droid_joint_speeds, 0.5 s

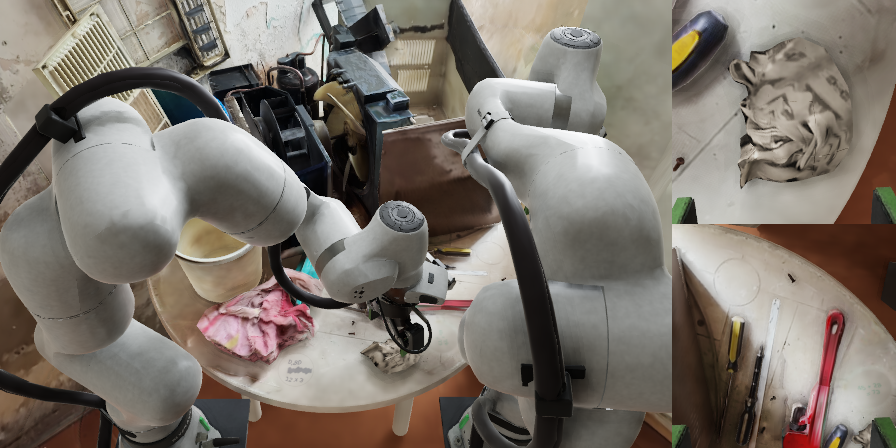R joints -22 -42 14 -153 9 116 69, 345 -349 299, 7 -4 -100, -99 -15 -6, 91. L joints -29 1 -38 -148 -2 149 -8, 163 -107 96, -3 -2 -100, -82 -57 3, 91. Camera -373 -1 1083, 64 0 -77, -1 -100 0

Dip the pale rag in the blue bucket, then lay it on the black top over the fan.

[0.01, 0.00, -0.01, 0.00, -0.01, 0.00, 0.01, 0.00, -0.01, 0.07, 0.00, 0.03, 0.08, 0.03, -0.05, 0.00]
